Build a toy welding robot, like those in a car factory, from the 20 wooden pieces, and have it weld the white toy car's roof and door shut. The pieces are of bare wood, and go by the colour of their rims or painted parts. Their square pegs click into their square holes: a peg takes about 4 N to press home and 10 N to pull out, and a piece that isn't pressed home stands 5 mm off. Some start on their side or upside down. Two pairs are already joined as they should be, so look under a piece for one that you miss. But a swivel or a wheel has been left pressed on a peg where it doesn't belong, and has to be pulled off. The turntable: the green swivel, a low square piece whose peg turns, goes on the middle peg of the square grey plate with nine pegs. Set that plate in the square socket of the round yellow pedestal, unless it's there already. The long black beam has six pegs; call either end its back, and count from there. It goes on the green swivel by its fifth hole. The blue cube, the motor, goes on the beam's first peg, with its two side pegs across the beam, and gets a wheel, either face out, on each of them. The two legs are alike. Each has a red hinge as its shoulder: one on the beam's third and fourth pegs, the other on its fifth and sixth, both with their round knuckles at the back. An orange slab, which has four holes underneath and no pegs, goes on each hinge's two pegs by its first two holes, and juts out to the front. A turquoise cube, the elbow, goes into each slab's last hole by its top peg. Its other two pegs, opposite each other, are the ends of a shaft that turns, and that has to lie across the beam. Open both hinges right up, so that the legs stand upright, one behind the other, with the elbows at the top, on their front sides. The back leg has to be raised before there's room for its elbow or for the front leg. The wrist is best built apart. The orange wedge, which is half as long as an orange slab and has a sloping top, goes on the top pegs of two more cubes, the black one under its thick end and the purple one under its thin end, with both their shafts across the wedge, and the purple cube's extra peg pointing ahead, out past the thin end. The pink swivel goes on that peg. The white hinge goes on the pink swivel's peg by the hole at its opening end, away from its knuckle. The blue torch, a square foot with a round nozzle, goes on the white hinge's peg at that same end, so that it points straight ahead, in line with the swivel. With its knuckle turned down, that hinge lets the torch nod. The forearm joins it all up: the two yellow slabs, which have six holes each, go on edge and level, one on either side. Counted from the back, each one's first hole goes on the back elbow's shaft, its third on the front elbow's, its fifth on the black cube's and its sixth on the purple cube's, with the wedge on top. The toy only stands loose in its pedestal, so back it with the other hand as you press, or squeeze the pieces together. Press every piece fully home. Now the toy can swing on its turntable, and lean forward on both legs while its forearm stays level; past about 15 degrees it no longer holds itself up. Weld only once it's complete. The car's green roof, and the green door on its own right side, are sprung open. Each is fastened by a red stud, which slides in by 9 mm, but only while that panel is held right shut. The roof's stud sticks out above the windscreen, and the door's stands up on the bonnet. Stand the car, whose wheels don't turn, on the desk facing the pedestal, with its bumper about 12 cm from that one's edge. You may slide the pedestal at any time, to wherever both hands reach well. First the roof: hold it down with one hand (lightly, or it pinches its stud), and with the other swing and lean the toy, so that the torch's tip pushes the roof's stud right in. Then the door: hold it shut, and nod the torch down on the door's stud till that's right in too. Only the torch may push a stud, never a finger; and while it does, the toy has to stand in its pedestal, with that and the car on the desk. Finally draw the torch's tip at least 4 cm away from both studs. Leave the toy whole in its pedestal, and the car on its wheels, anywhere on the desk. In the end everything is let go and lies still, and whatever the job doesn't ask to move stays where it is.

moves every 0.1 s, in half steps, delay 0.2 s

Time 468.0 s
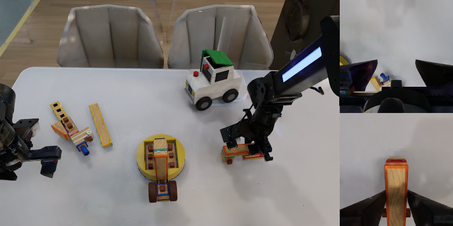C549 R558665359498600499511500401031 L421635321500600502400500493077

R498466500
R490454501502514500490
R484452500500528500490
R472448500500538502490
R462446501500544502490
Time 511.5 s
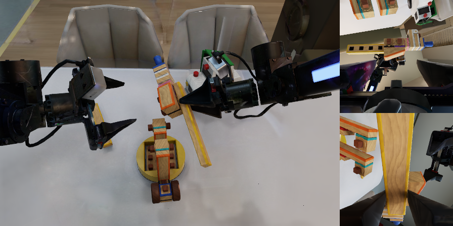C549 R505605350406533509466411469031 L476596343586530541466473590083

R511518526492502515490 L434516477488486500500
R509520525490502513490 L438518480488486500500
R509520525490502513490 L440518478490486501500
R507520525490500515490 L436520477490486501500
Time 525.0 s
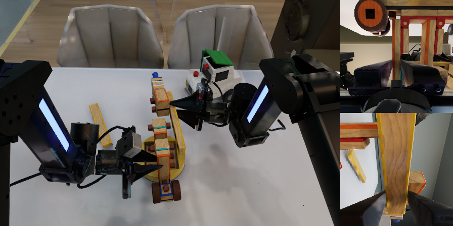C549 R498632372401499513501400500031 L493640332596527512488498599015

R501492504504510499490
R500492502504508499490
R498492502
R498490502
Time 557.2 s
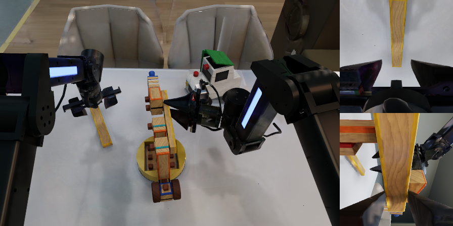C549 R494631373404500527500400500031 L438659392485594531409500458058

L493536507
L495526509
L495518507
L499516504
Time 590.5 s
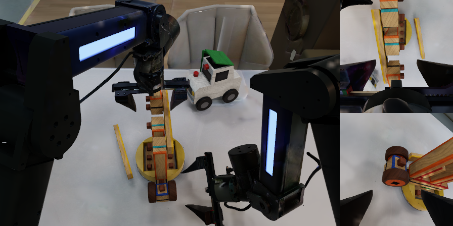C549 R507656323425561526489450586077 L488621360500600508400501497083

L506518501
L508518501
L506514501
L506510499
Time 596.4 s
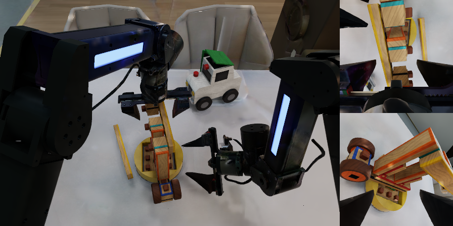C549 R507646341414540531487424563072 L490629361499600509400500492083

R499478534531486510494 L451454471
R498482528525488507500 L445464470
R498480528525488507494 L441474472
R498482528525488509495 L439480470
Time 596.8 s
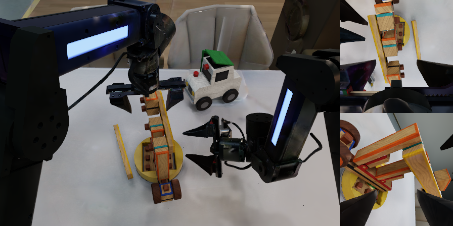C549 R507642348409529530488413548063 L486619357500600509400500493083

R498482530527486510500 L438484469
R498480530527486510500 L435488473500500498496
R496480530527488510500 L433494473
R496482530527488510500 L433498473
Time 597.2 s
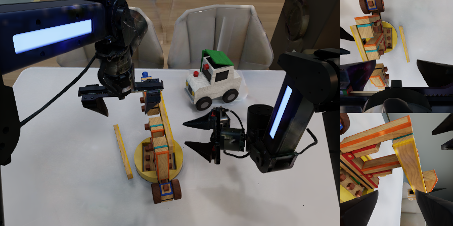C549 R507639354406519527491406534059 L473615351499600508400500492083

R492482529525488509500 L435502473502498498491
R490482529525488509500 L435506475502494498491
R488482529525488509500 L434510477502492498494
R485486522521490507500 L434518479500490498490
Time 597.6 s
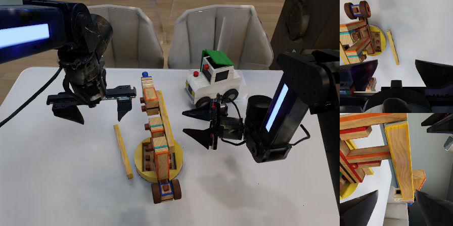C549 R506634362403508522495401516059 L458614344499600507401500490074

R482490516517492506500 L436524481500490498491
R478494511513492506500 L438528484502490498495
R471498506508494503500 L445540491502488500491
R467500504 L454552500502488500492
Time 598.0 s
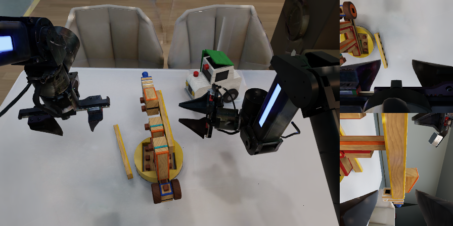C549 R503631367401501517499400503059 L445618340499600507402500483063

R471504502 L465548503502490498495
R486506502 L484554514504490499491
R497508504 L501562526504488499491
R500506502 L509564525502488498495
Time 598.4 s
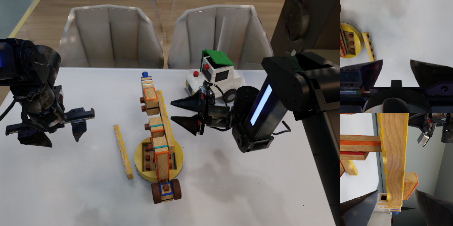C549 R498630368401500514500400501059 L437627339498600507403500475053

R500506502 L520558529502490500494
R500506502 L530556534502490500495
R500506500 L535554539502492500500
L539550544504494499500
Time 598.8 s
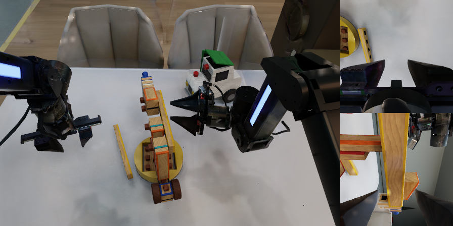C549 R498631368401500514500400501059 L439639343498600507405500470044

L543548542
L545546540
L547544541
L547544539
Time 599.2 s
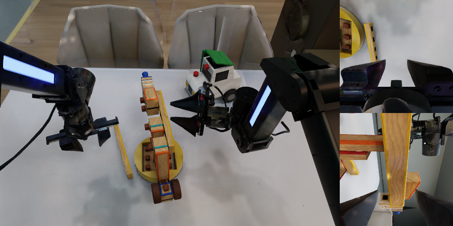C549 R498631368401500515500400502059 L447649350498600508405500468043

L546540536
L529526522
L522520519
L522522519
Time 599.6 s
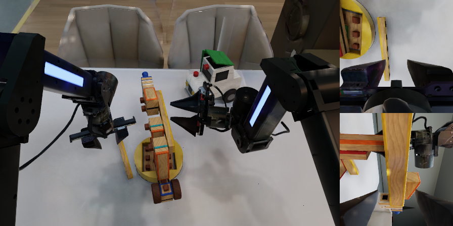C549 R498631368401500515500400501059 L456657357498600508405501468043

L522524515
L521520509
L513514508
L509510505
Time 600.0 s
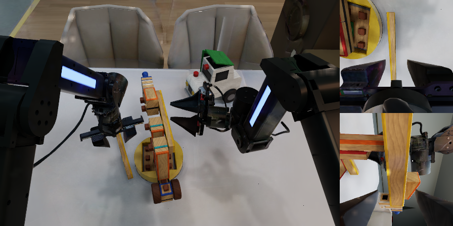C549 R498631368401500515500400501059 L460661361498600509405501468043

L504512503
L500516502
L500520502
L500518502
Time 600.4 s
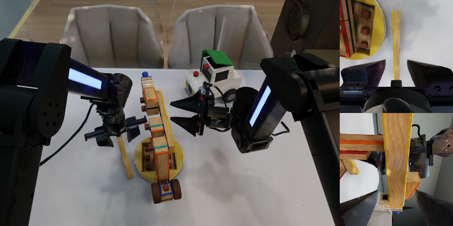C549 R498631368401500515500400501059 L462663362498600509405501468043

L499516504
L499510504
L500504502
hold
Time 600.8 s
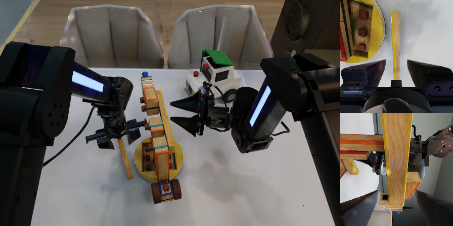C549 R498631368401500515500400501059 L462666362498600508405501467043

hold
R492500503500494502500 L499516504
R488500502500490502500 L499526506
R490498501500490500500 L499524504500498502500
R488500498498492500500 L500518502
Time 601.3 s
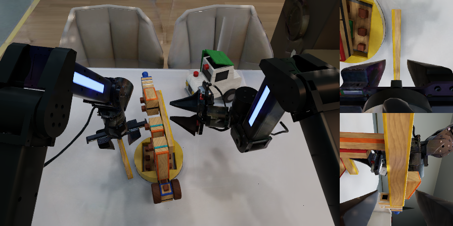C549 R498632368401500515500400500059 L462666362498600508406501467043

R484500500498492500500 L499512504
R482500500498492500500 L500514502
R486502500498494500500 L500512502
R486502500 L500508500500498500460
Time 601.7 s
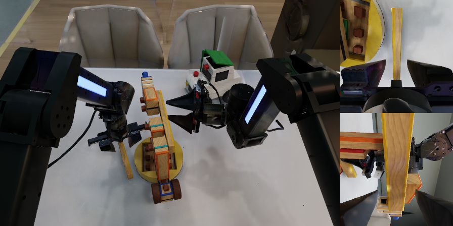C549 R495631369400499509501400500059 L462670362497600508406500467043

R486500500 L500504500500498500460
R488500500 L500502502500498500471
R494502501498500500460 L500502502500500500485
R498502502498500500460 L500502500500500500485
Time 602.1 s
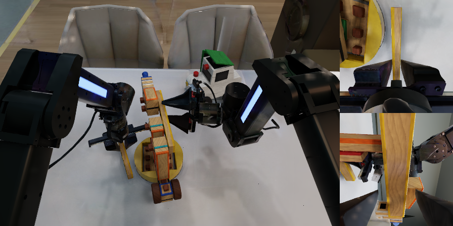C549 R492631369400499507501400500059 L462671362497600508406500466016

R500500502498500500460 L498502500500500500485
R500502500498500500469
R500502500498500500469
R500502500498500500469
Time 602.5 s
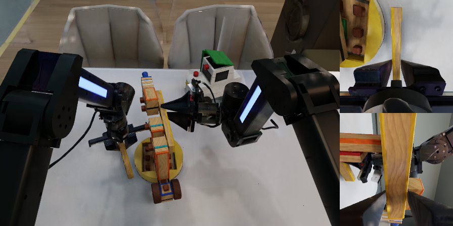C549 R492631369400499507501400500031 L462671363497600508406500466016

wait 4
L500500500503500494490
L498500500504500488490
L498498498507500477490
L496498497510502469490
L496498497513502463490
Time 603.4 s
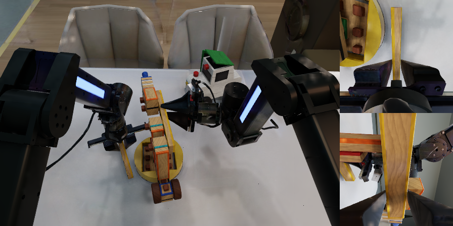C549 R492631369400499507501400500031 L462671363501599510406505466016

L496498497513502463490
L496498497513502461490
L496498497513502461490
L497498496515502462490
